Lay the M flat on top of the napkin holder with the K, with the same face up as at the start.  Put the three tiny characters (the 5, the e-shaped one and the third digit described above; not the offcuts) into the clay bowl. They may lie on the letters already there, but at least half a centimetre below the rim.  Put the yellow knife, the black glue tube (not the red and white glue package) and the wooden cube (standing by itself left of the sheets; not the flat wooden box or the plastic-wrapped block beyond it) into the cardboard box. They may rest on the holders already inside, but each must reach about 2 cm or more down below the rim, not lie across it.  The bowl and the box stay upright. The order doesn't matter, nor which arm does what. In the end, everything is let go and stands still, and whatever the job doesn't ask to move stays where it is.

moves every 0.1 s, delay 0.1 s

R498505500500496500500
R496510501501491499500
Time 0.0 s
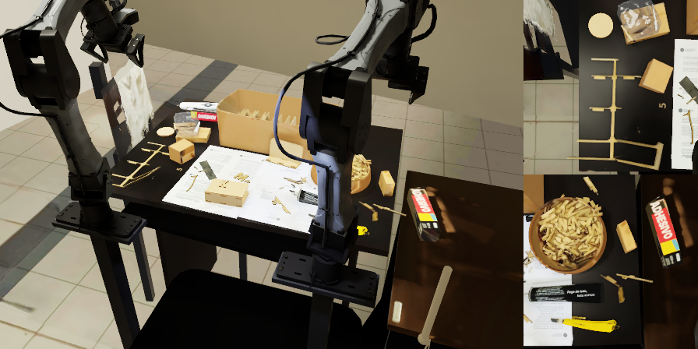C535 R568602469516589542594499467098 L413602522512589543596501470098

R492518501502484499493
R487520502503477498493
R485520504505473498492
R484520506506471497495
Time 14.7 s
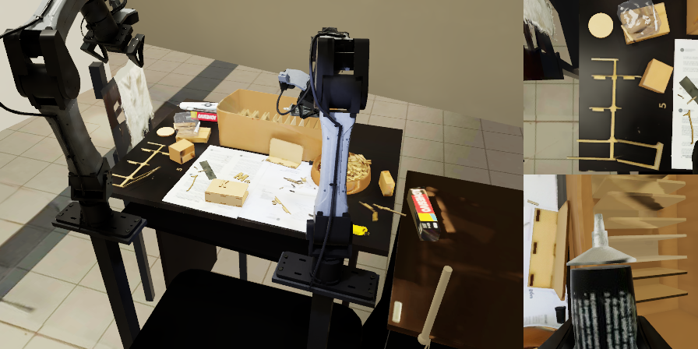C535 R531639528476588542534467588032 L413602522512589543596501470098

R484493534503501504500
R484496531502501504500
R484497533501501505500
R484496539502501505500
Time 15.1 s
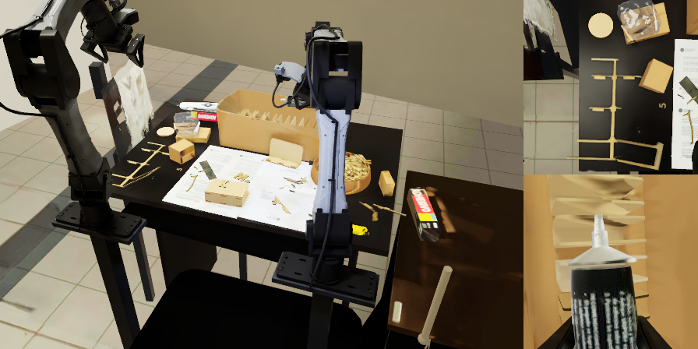C535 R529639541478586546535463586032 L413602522512589543596501470098

R484505536502500505500
R484513527500500504500
R486521517499500504500
R487524513499500505500
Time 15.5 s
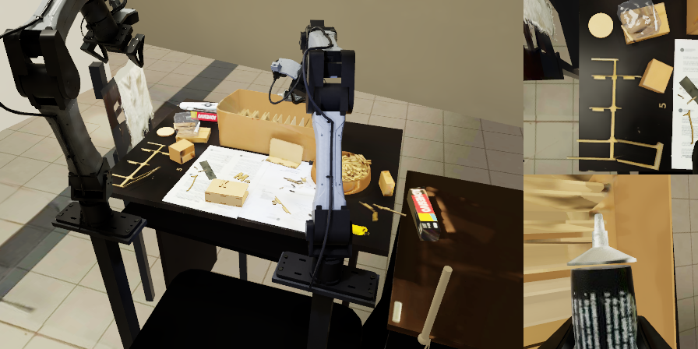C535 R527642553479585548536461585032 L413602522512589543596501470098

R488515508500499505500
R488514509502499505500
R488515508502499505500
R488517507502499505500
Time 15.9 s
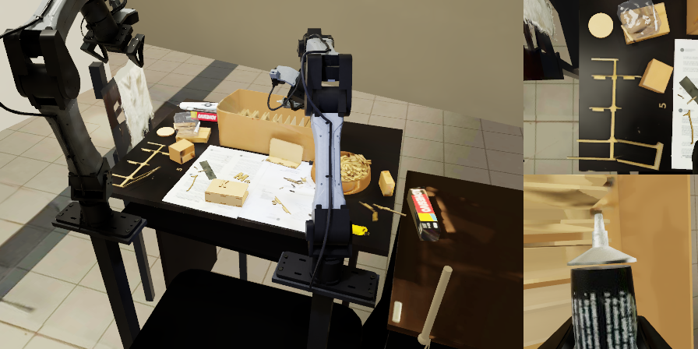C535 R527648555480586547536462585032 L413602522512589543596501470098

R488513507502499505500
R488511507502499505500
R487510507502499506500
R487513506501498506500
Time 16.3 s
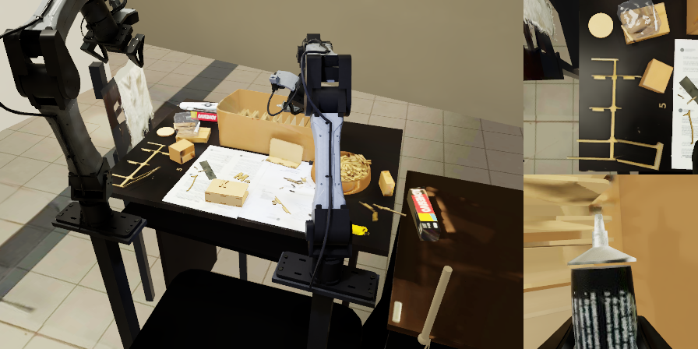C535 R527651556481585548536461585032 L413602522512589543596501470098

R486515505500498506500
R486516505500498507500
R486519504499498507500
R487516502499498507500
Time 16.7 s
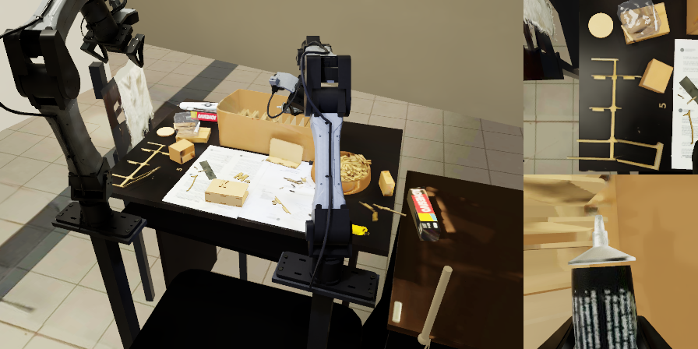C535 R527654557481585549536460584032 L413602522512589543596501470098

R487509502500498506500
R487502502501498506500
R487499502501498506500
R487499502501498506500
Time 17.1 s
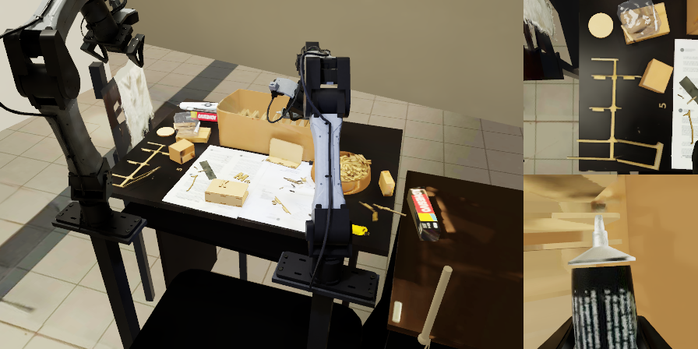C535 R527657557481586548536461585032 L413602522512589543596501470098

R487499502501498506500
R488499502501498506500
R488499502501498506500
R487500502501498506500
R487499502501498506500
R488499501501498506500
R488500501500498506500
R488500501500498506500
R488499501501498506500
R487499501501498506500
R487499501501498506516
R488499501500498506516
R488499500500498506511
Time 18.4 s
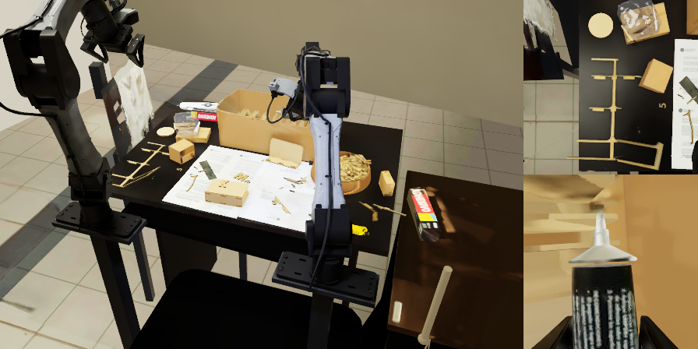C535 R527657558481585549536460584042 L413602522512589543596501470098

R487500498499498506500
R487500498499498506500
R487500498499498506500
R488500498499498506500
R488500498499498506500
R488500498499498506500
R488500498499498506500
R488500498499499506500
R489501498499499506500
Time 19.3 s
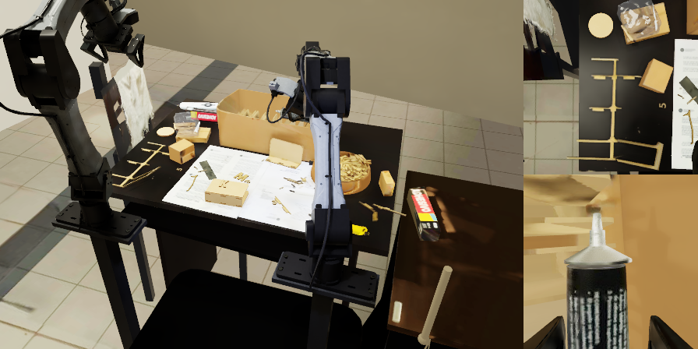C535 R526657558480585549536460584047 L413602522512589543596501470098

R489500498499498506500
R489501498499498505500
R489501498499498505500
R489501498499498505500
R489501498499498505500
R489500498499498505500
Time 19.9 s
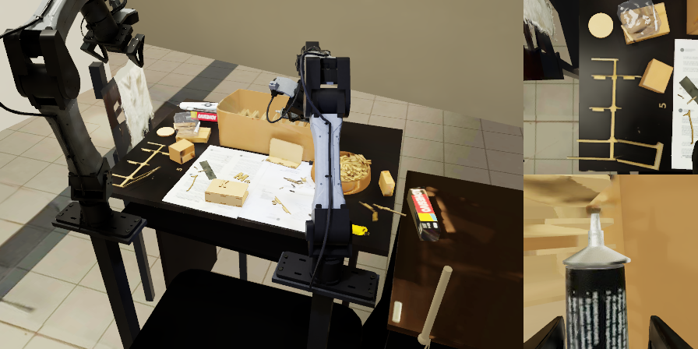C535 R526657558480585549537460584047 L413602522512589543596501470098

R490501498499498505500
R492501498499499503500
R495501499
R497502499
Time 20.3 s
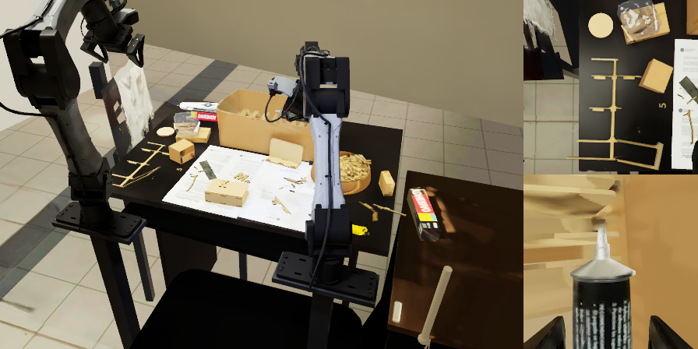C535 R524656558476584549536461585047 L413602522512589543596501470098

R498502499
R498502499
R498502499
R498502499
R498502499
R498502499
R499502499
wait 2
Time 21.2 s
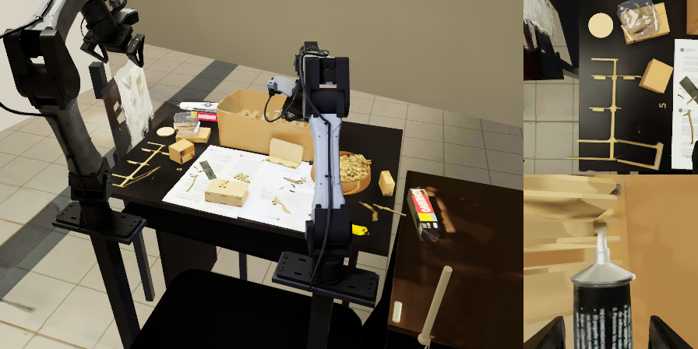C535 R524656558476584549537462585047 L413602522512589543596501470098

hold
R498490496498501500500 L505510501500502500500
R497478493496502499500 L511520502500505500500
R494465488494503498500 L517531504501508500493
R493456486494504497500 L521533506503510499493
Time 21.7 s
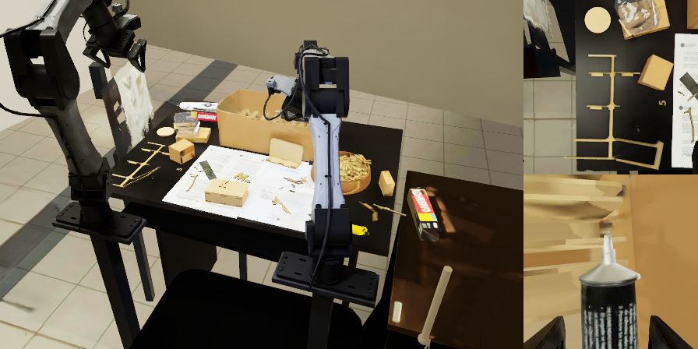C535 R523654557475585547538464585047 L414607522513591540595500469097

R495463482493505497500 L521527508505509499500
R494475471489506496500 L522525510506510498495
R493484463487507496500 L524526512507511498495
R491484460487507495500 L524528511506511497500
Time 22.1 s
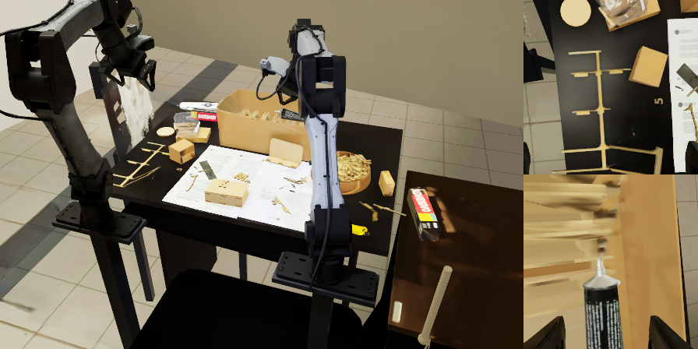C535 R518642553477587544540467586047 L420619522515592537592500461089

R488480458491507495495 L525528511506511497495
R487475455494507495495 L525527511507512496495
R487472453496507495495 L526528511507512496500
R494471470500506496500 L520517509506509497500
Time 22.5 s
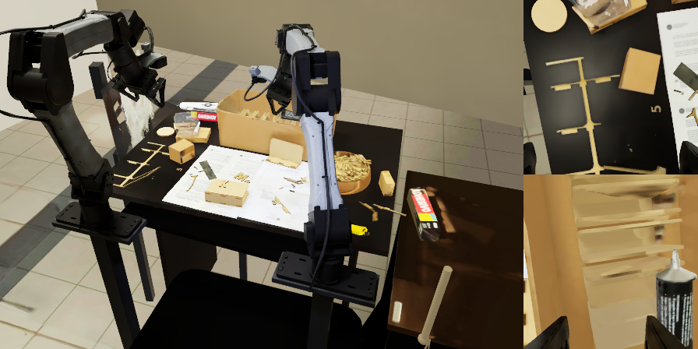C535 R513644542481593532542478588043 L425630523519591536588501453084

R493476473500506496495 L521516510506509497494
R493483469499506496500 L523520511505510497494
R489487460496506495500 L525532509503511497500
R491483471499505496500 L520526507502509497500
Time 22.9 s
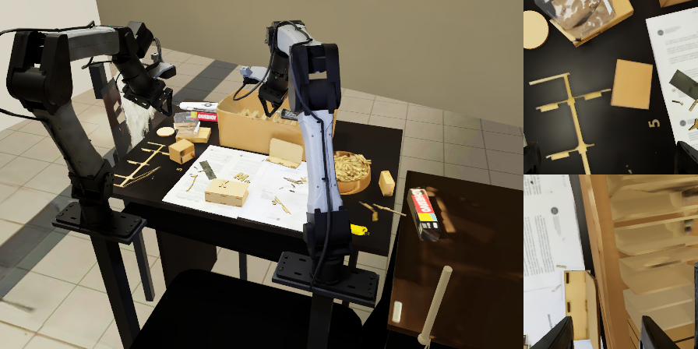C535 R507642530485595526545483588038 L431639525523590537583502445078

R491478473501505497495 L518521507502508497500
R493481469500506497495 L518517508504508497500
R490484460498507496500 L520522507503509497500
R492482471500505497500 L516519503501508497500
